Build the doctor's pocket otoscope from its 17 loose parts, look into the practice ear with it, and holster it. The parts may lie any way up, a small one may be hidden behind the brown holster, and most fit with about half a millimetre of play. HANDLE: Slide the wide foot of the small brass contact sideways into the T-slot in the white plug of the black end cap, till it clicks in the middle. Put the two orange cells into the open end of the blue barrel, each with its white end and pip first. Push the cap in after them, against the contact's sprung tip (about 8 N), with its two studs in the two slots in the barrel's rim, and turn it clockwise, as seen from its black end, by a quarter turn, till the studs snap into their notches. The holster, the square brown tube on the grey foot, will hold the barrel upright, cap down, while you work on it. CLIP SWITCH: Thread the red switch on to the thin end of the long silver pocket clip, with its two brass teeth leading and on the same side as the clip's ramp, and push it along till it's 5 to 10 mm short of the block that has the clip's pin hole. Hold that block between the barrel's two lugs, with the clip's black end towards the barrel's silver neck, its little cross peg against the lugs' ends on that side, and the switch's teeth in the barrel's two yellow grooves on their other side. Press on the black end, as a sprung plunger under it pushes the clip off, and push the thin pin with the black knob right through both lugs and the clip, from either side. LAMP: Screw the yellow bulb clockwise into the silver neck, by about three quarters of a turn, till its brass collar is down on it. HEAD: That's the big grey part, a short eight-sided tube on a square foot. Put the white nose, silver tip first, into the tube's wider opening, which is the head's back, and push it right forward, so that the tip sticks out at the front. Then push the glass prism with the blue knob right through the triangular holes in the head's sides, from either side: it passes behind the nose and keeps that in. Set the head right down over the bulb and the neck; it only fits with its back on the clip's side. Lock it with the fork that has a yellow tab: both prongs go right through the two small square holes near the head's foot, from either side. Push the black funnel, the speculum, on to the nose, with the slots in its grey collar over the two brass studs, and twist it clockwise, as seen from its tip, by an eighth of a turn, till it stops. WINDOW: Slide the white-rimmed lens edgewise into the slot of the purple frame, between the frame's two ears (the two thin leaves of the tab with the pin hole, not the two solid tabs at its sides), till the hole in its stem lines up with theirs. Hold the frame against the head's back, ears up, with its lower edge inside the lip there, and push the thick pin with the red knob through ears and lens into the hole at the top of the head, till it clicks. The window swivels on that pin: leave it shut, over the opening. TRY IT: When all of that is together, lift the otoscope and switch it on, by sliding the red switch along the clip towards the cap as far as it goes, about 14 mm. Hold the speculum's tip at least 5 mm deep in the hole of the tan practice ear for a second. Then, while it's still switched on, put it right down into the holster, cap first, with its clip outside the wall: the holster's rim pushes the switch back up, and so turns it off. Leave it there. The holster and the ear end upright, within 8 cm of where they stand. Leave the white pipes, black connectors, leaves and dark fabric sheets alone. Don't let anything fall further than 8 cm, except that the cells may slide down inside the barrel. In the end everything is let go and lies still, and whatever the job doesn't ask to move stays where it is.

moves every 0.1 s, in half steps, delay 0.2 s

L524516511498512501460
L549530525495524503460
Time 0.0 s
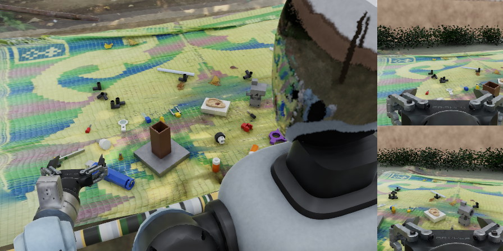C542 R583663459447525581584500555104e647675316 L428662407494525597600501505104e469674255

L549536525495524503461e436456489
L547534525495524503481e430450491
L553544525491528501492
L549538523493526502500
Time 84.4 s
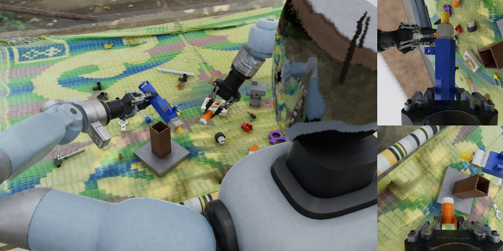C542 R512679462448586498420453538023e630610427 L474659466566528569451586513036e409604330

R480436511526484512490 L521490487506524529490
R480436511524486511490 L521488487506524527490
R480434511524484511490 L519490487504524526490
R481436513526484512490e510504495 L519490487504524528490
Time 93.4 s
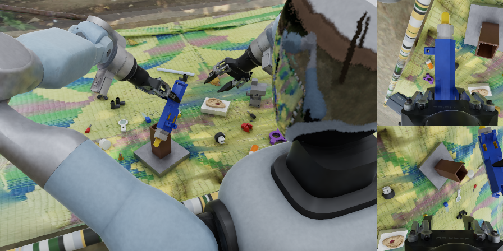C542 R515660472437574523423437492054e643613419 L490655452560574530430530565036e427569346

R550562507484514483500
R550560501482514484500e498518501
R548558500484512485500e497520503
R549554498484512485500
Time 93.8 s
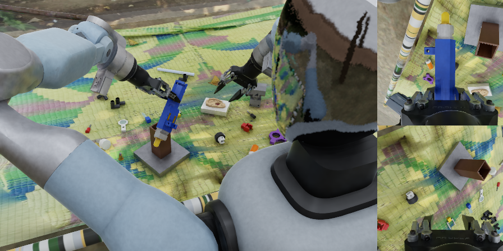C542 R525671473449583520416446506054e643613419 L490655452560574530430530565036e427569346

R552554493482514482500
R552552493484514483500
R552550489484512485500
R557548486482512482500
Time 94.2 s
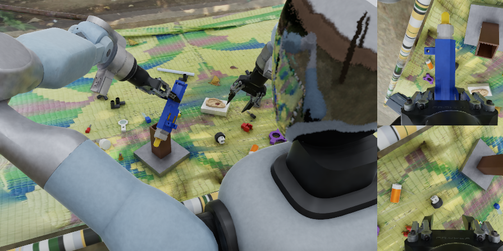C542 R535681472460591515411458520054e642616420 L490655452560574530430530565036e427569346

R556546488482512482500
R552546487484512485500
R553548483484512485500
R552546480484512485500e498486501
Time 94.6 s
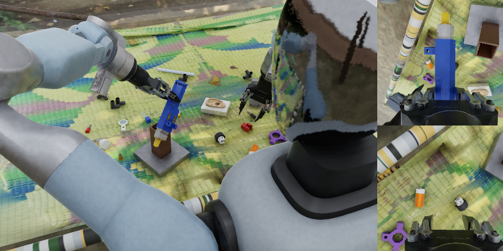C542 R546689470472596507409472531054e642616420 L490655452560574530430530565036e427569346

R533528489490506491500e498478501
R515526498495502494500
R505532497
R506540494497502497500
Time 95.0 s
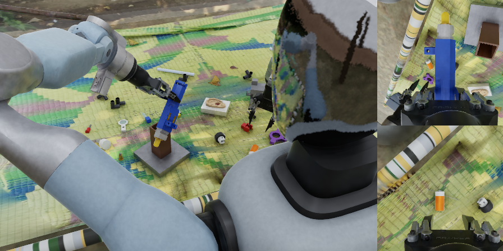C542 R554696467481598500410482539054e642614420 L490655452560574530430530565036e427569346

R506534494
R504526495e494490505
R504522495499502498500e494486505
R505516497
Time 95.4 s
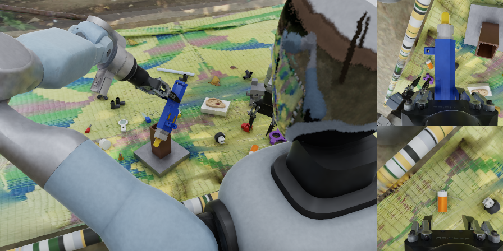C542 R555702467482598499410484540054e641615420 L490655452560574530430530565036e427569346

R499514498
R502518499498500499500
R503520497
R503514497e494492505
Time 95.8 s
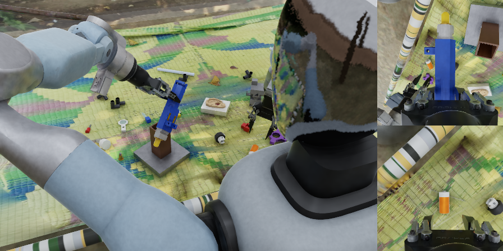C542 R555705466483598500410484541054e641614421 L490655452560574530430530565036e427569346

R501508496e494490505
hold
hold
hold
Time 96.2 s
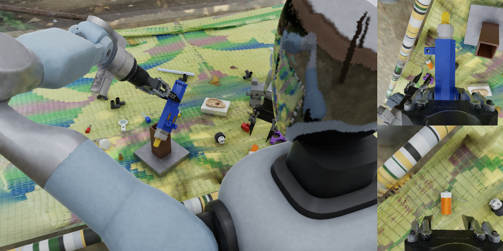C542 R556707466483599499410485541054e640613421 L490655452560574530430530565036e427569346

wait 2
R498512499499500498487
R496524499497500495487
R497534497497500495490
R501536498498500493500
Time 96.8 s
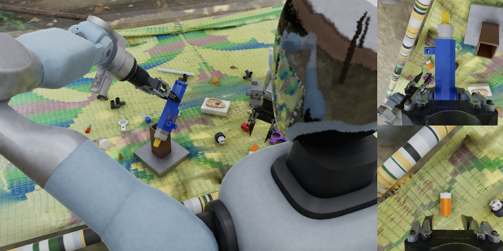C542 R555708466484599498410486541047e639613422 L490655452560574530430530565036e427569346

R501532498
R499526498
R502524501
R502514501
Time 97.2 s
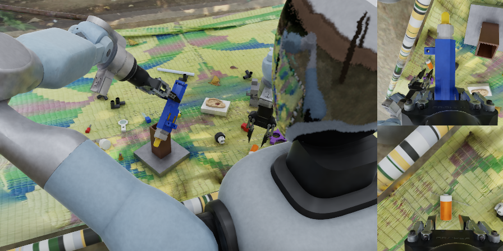C542 R554714466487599497409489540041e635615424 L490655452560574530430530565036e427569346

R502512499e493492504
R501514498e490492505
R502516501499500496500
R499516502
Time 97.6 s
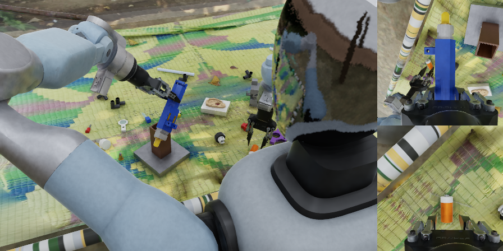C542 R554717465487599497409489541041e634615424 L490655452560574530430530565036e427569346

R500512500
R504508499
R504504501
R504502501
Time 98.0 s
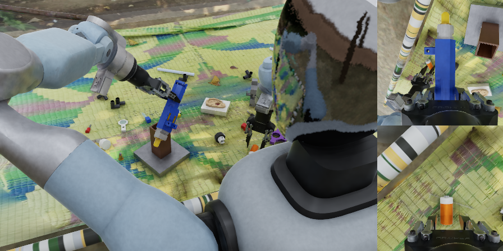C542 R554719465488599497409491540041e633615425 L490655452560574530430530565036e427569346

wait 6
R500502500500500500460
R500500500500500500460
R500500500500500500471
R500500500500500500477
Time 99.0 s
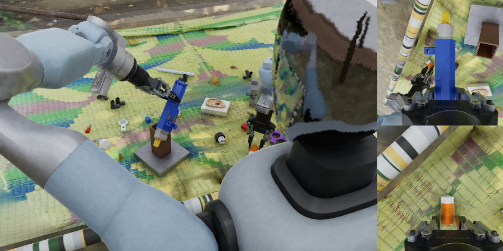C542 R554719465489599497409491541026e633615425 L490655452560574530430530565036e427569346

R500500500500500500477
R500500500500500500477
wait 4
R493470502503498503490 L500500500501498498490
R487442502506496506490 L499498502499498496490
R477422506508496509490 L501496498500498494490
R465428504511492512490 L500496500500498494490e508488500
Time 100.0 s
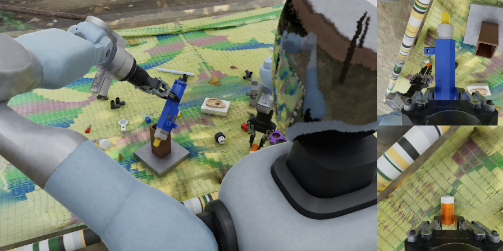C542 R554719465489599497409491540023e633615425 L490655452560574531430530565036e426569346

R456434505516488515490 L498496499500498494490e510484501
R455442503516488515490 L496496499
R455442503516488515490 L496494501501498496490
R450440506518486518490 L499492502502498494490
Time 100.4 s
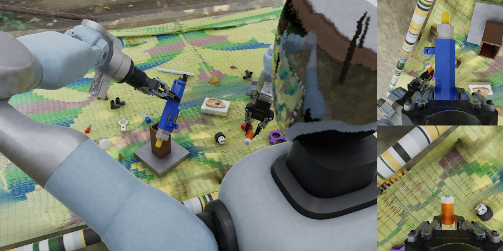C542 R548704467479598505408479533023e638610422 L490655452563571531430534563036e427568346

R456446505516488515490 L498494499500498494490
R457446504516488515490 L500496500500498494490e506492502
R453442504518486516490 L498496501500498494490e508490502
R457446504516488515490e511508493 L496498499
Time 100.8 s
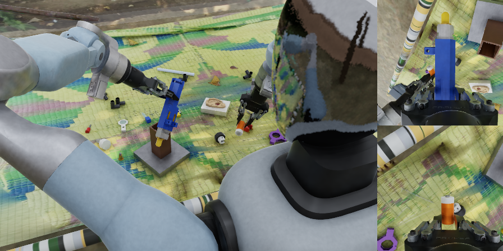C542 R539694468468594514409466522023e641609420 L489653452565568533431536562036e426568345

R456446501514488515490e511512493 L498494501501498496490
R453446502516486517490 L499492502502498494490
R456450501516488515490 L498494499500498494490
R460452502514488515490 L501496498500498494490
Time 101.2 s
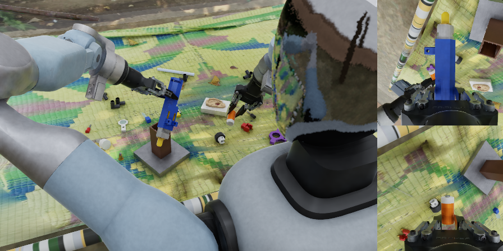C542 R532685469458589521411456512023e643609419 L489653452567567533431538561036e427568345

R453444502518486518490 L498496499500498494490
R460446507516488515490 L500496500500498494490e504496501
R458446502514488515490 L500496500500498494490e504494501
R453440504518488516490 L498496501499498496490
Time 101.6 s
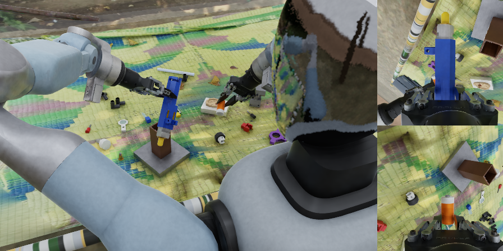C542 R522674471445579527417444496023e645609418 L488652452569563535432542560036e426569344

R458446502516488515490 L498494501
R458448500514488515490e499516502 L498494501501498496490
R456442505518488516490e497518503 L498494499500498494490
R458450502514488515490 L501496498500498494490
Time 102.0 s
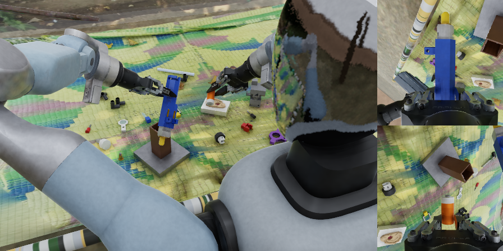C542 R513663472435569530425437482023e645610418 L488651453571561536432544559036e426569344

R458452500514488515490 L500496500500498494490
R455444505518486518490 L500496500500498494490
R460450502514488515490 L501496498
R461452505514490515490 L500494500502498494490
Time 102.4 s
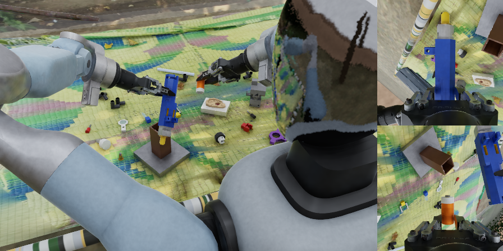C542 R504653473425558531434432468023e644612418 L487650453572558537433547558036e425570343

R455444505516488517490 L500492500500498492490
R459452504514488515490 L501496498500498494490
R463454505515490513490e484516510 L502496501499498496490
R463456503513490512490e484518510 L502494501500498494490
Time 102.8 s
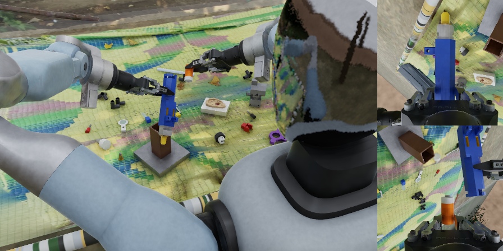C542 R496643474416545530446429455023e642613419 L487649453574555538434549557036e423571342

R466458502510490514490 L502496499
R475466505509494511490 L501496498
R480480498508494509490 L502494501501500496490
R478486489508494507490 L500494500
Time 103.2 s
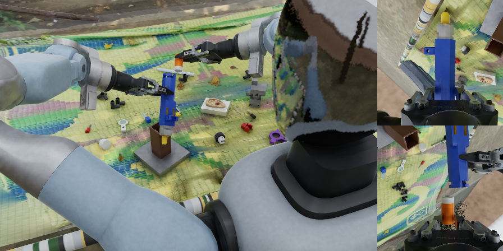C542 R489635474411536528455429446023e640615421 L486649453575553539435552555036e423572342

R483492488505496506490 L500496500
R485492487505496506490 L502496501501500496490
R485494487505496506490 L502496501
R485494487505496506490
